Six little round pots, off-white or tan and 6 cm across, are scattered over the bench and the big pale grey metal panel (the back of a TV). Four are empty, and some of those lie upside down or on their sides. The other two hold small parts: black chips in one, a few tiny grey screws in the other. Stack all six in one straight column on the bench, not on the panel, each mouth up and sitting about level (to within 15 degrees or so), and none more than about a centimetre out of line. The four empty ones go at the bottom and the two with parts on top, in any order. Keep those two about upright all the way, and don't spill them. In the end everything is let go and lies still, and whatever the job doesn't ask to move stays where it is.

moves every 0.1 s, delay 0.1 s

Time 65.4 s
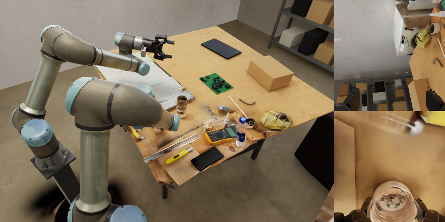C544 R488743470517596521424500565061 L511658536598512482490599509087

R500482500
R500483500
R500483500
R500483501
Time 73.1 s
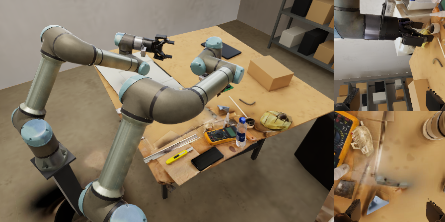C544 R568706497511599508433501574088 L511658536598512482490599509087

R618554457495510508500
R599550454496508507500
R575540459497506506500
R546527472498504504500
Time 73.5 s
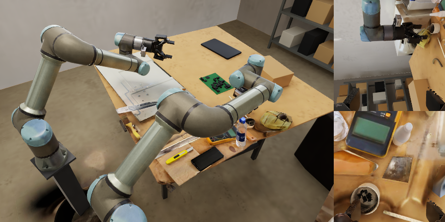C544 R609724482502600501442500581088 L511658536598512482490599509087

R520512487
R504505497
hold
hold
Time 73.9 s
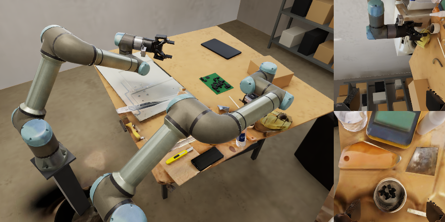C544 R618729477500600500444500583088 L511658536598512482490599509087

hold
R500507500
R500512500
R500517499
R500517499
R501518498
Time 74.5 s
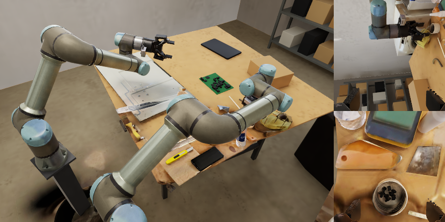C544 R617732477500600500444500583088 L511658536598512482490599509087

R501518498
R501518498
R500517499
R501517499
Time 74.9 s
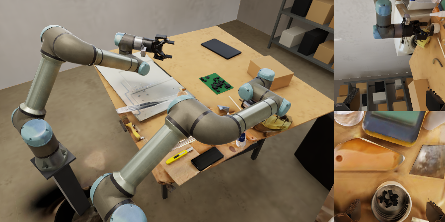C544 R618738477500600500444500583088 L511658536598512482490599509087

R501518498
R501513498500499500460
R500508499500499500460
R500503499500500500460
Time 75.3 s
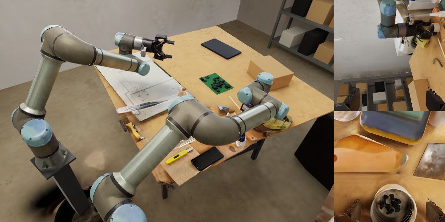C544 R618743476500600500444500583080 L511658536598512482490599509087

R500501500500500500460
R500501500500500500460
R500501499500500500460
R500496499500500500460
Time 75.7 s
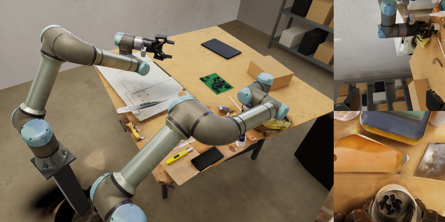C544 R618743476500600500443500582058 L511658536598512482490599509087

R500490499
R500484500
R501480501
R501481501
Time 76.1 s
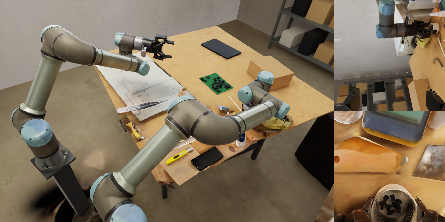C544 R618741476500600500443500583058 L511658536598512482490599509087

R500482500
R501481500
R501481500
R501481501
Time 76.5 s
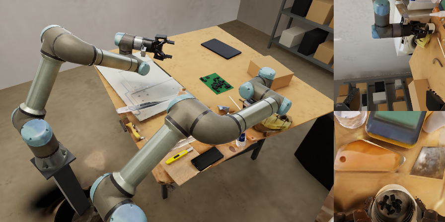C544 R618735476500600500443500583058 L511658536598512482490599509087

R501482500
R501481500
R500481500
R501481500
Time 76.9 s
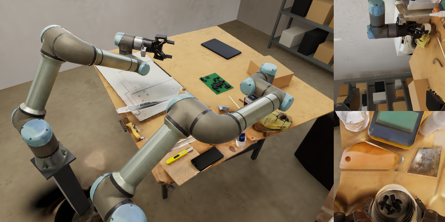C544 R618729476500600500443500583058 L511658536598512482490599509087

R501481500
R501481501
R500482500
R500481500
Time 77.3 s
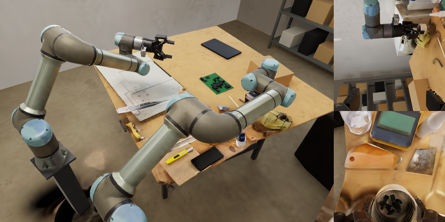C544 R618723476500600500443500583058 L511658536598512482490599509087

R500481500
R501487501
R501493501
R501498500
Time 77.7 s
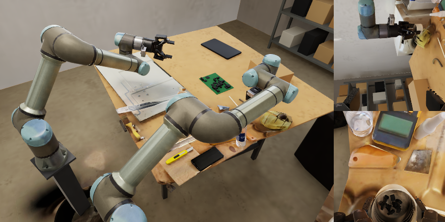C544 R618718476500600500443500582058 L511658536598512482490599509087

hold
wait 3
R480490511500497500490
R427467537500488500490
R356439561500477500490
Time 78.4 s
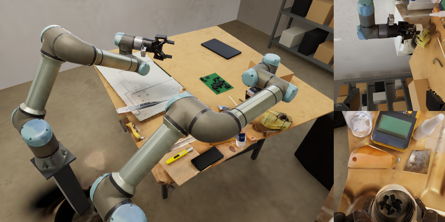C544 R614716478500600500442500581058 L511658536598512482490599509087

R383451546500481500490
R358444537500479500490
R339444523500476500490
R356451518500479500490
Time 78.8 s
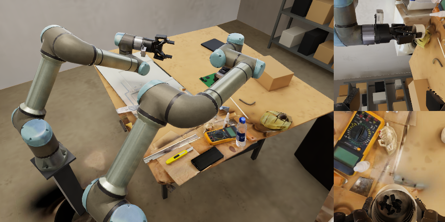C544 R566697495500600500423500564058 L511658536598512482490599509087

R385462502500482500490
R424476497500488500490
R435481496500490500490
R484494498
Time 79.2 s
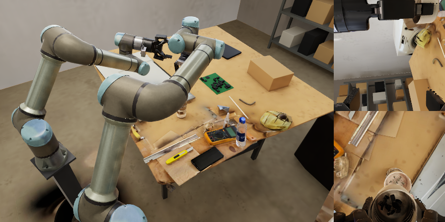C544 R523683497500600500410500545058 L511658536598512482490599509087

hold
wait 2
R499505500
R499511501
R500515501
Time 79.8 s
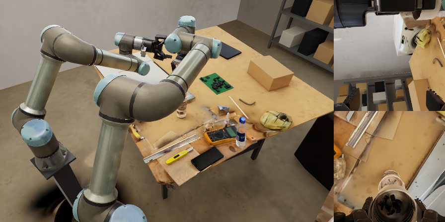C544 R521683497500600500410500544058 L511658536598512482490599509087

R500515501
R500517500
R500518501
R500518501
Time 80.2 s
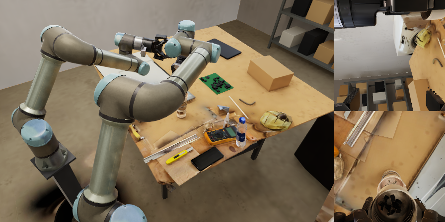C544 R522688497500600501410500544058 L511658536598512482490599509087

R500518501
R499518500
R499517501
R500517501
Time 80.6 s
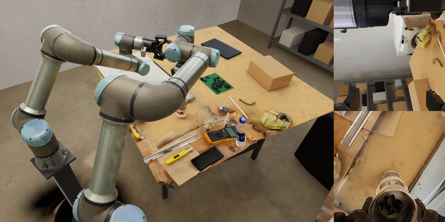C544 R522693497500600501410500544058 L511658536598512482490599509087

R500517501
R499515500
R499512500
R499508500499499500530
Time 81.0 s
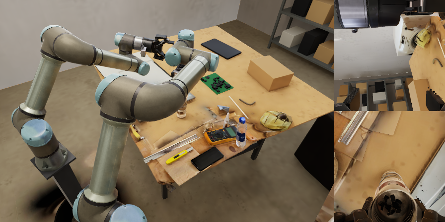C544 R522698497500600501410500544058 L511658536598512482490599509087

R500506500499499500530
R500503500499499500530
R500501501500500500523
R500495501500500500512
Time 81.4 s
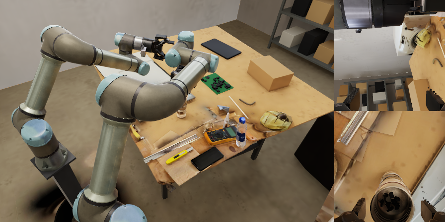C544 R522700497500600500410500543082 L511658536598512482490599509087

R500490501
R500485500
R500483500
R500483500
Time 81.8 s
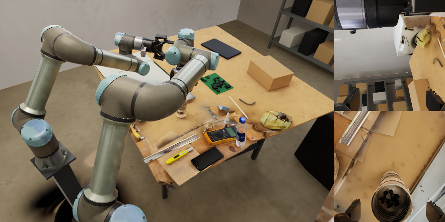C544 R522696497500600500410500543088 L511658536598512482490599509087

R500483501
R500483501
R500483501
R499489500
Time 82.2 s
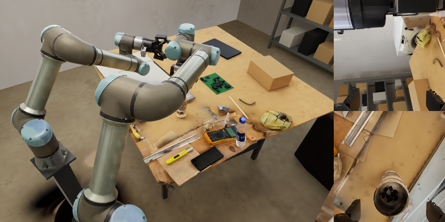C544 R522690497500600500410500543088 L511658536598512482490599509087

R499495500
hold
hold
hold
